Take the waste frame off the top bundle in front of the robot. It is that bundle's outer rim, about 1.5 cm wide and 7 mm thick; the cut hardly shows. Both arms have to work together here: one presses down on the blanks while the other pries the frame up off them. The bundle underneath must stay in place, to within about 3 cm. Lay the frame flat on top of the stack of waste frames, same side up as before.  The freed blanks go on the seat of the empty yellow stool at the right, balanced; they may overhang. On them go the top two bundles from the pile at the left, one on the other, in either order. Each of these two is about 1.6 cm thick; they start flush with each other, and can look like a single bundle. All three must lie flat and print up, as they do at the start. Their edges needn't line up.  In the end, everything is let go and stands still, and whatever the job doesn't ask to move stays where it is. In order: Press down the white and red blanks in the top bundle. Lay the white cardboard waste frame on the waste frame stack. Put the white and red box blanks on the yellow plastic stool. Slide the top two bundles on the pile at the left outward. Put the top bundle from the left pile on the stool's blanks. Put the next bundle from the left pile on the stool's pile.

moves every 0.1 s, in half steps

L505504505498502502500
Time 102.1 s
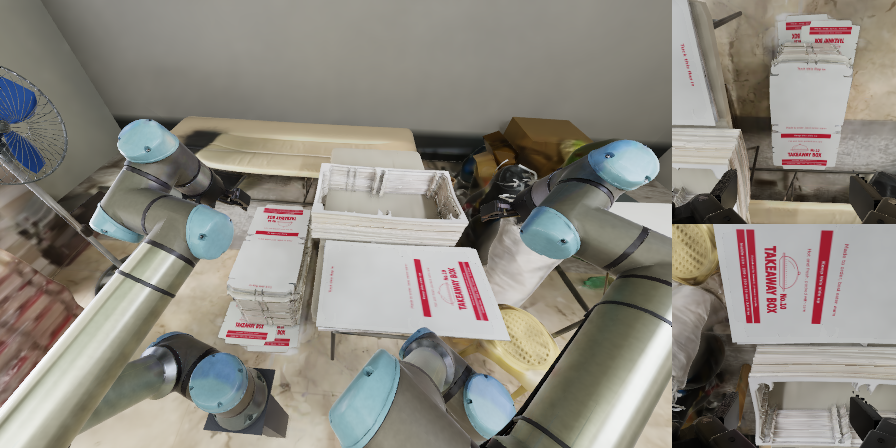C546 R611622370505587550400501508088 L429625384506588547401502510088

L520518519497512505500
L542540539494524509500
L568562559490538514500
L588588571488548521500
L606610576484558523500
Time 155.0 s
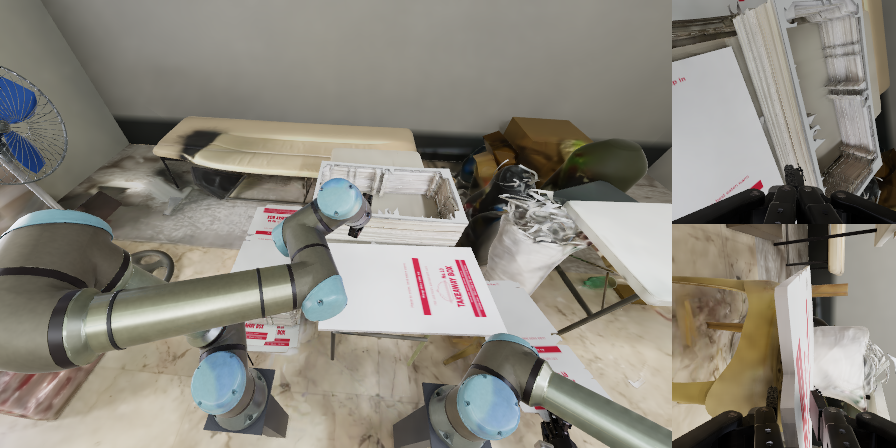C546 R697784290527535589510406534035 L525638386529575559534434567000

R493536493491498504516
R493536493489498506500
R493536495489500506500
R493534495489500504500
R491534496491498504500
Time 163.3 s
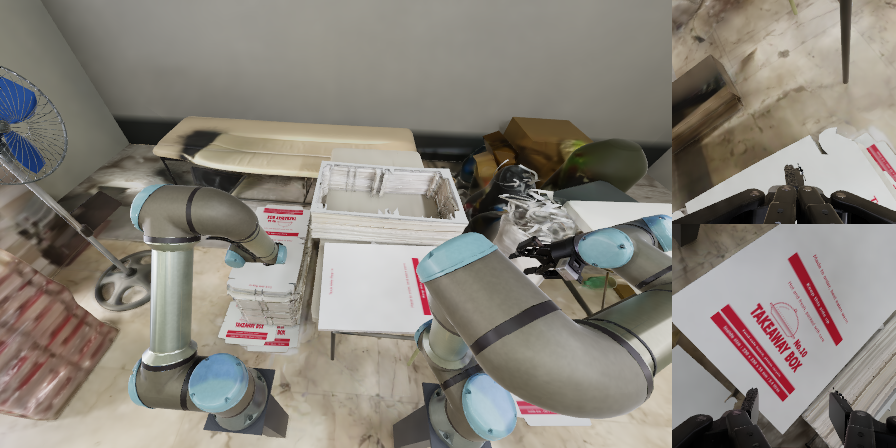C546 R644666364470588537431454556060 L440759429541591507450528418000

L463534488488474492500
L476522492493484493500
L489508498497492496500
L496502499
hold
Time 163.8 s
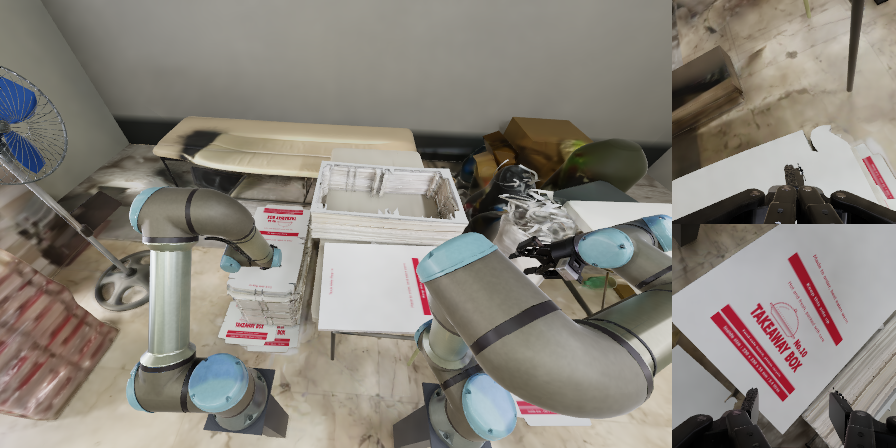C546 R644666364470588537431454556060 L436763428543590507459526413000

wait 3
L504504509498498500500
L517516539495492497500
L537532579491482494500
L558550613486474490500
L573562633482466491500
L585574643480464490500
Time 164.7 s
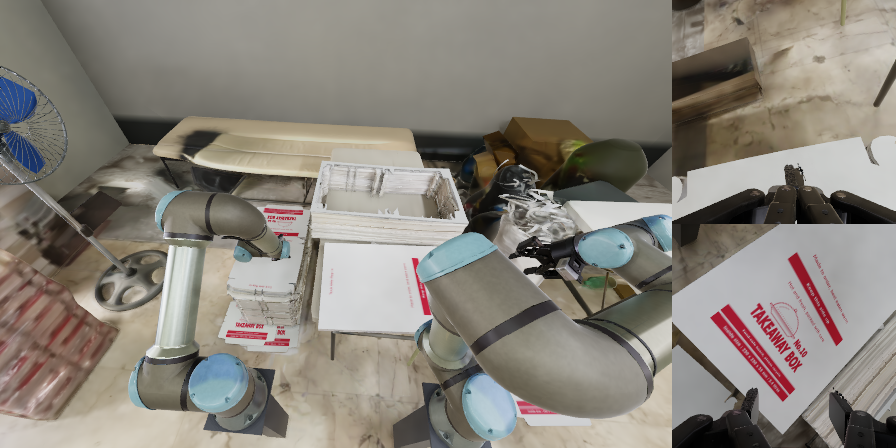C546 R644666364470588537431454556060 L446772449547588507477520405000

L595580639477462488500
L597582627475464486500
L593578609475464488500
L583570586480470490500
L568556561484476493500
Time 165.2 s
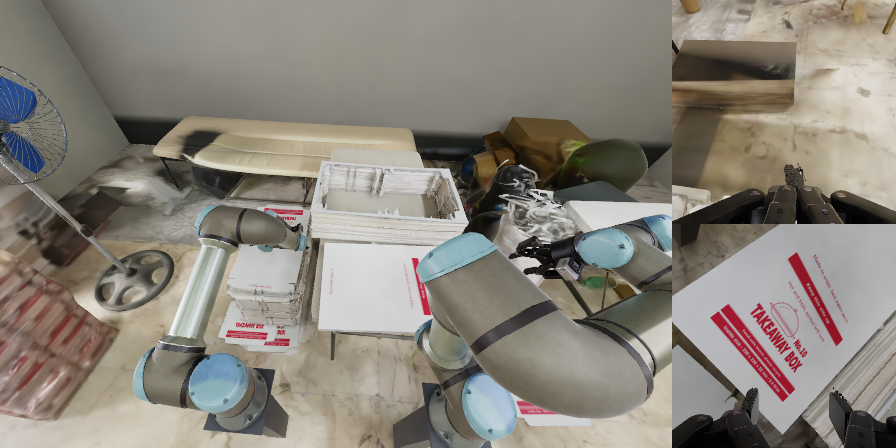C546 R644666364470588537431454556060 L466789475553584506505504400000

L543536535489486496500
L521518514494494499500
L507506503
L504504499
hold
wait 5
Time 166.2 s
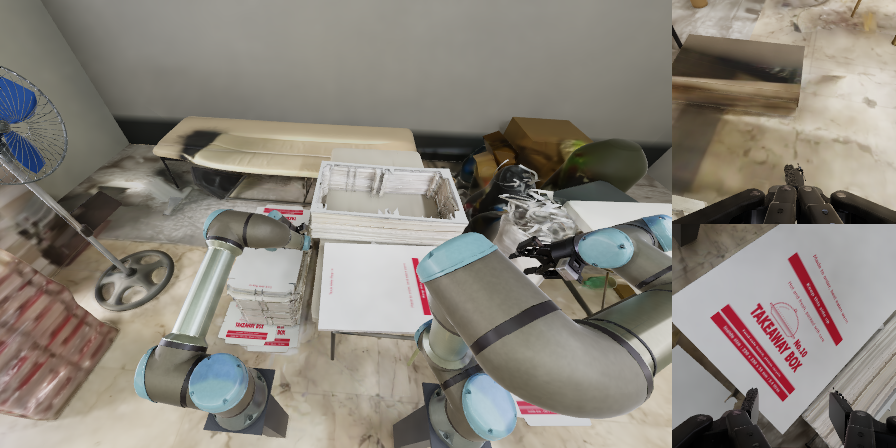C546 R644666364470588537431454556060 L470792478554584505509500400000

L500512500
L500524500
L500532500
L500532500
L500532500
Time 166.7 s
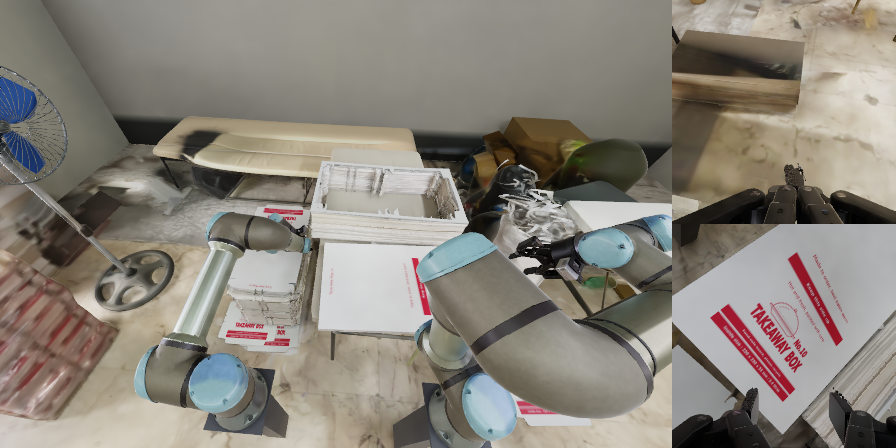C546 R644666364470588537431454556060 L470798478554584505509500400000

L500532500
L500522500
L488510500
L476500500
L465498500
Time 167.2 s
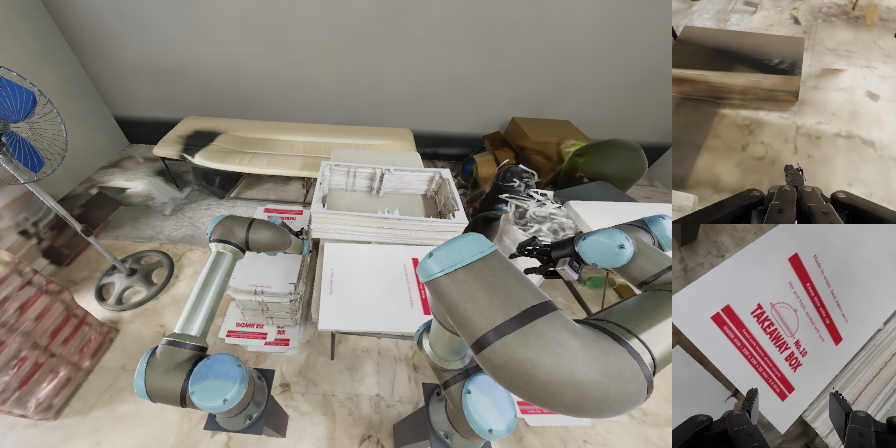C546 R644666364470588537431454556060 L468801478554584505509500400000

L464498501
L464496501
L464494503
L462496503
L463498497
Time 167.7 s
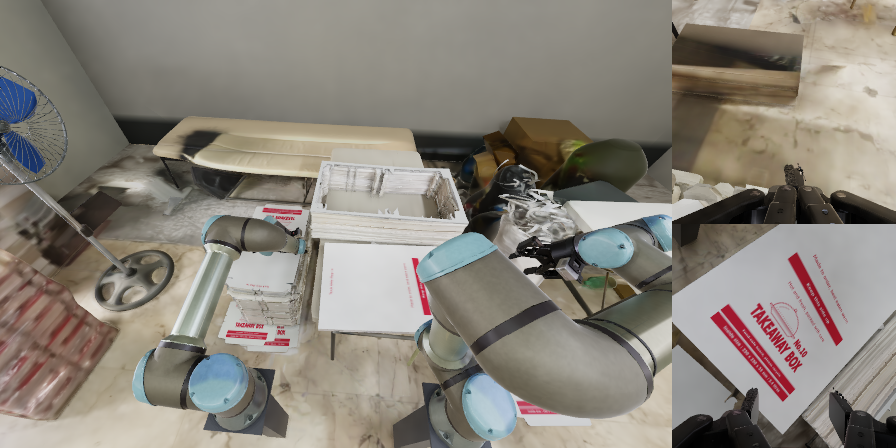C546 R644666364470588537431454556060 L462801478554584504509500400000

L458498494501498504500
L453498490499498506500
L455500490499498506500
L457500490499498506500
L457500490501498506500
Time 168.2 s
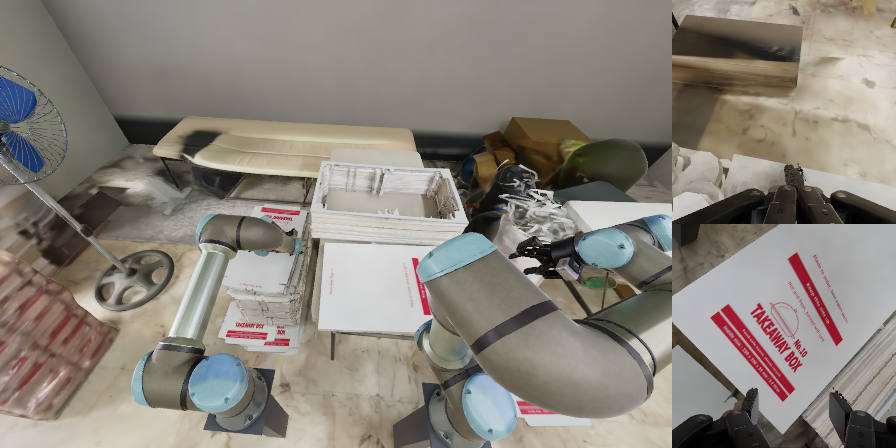C546 R644666364470588537431454556060 L455801475552585504509500400000

L457500490499498506500
L455500490
L453500490
L453500490
L454502492
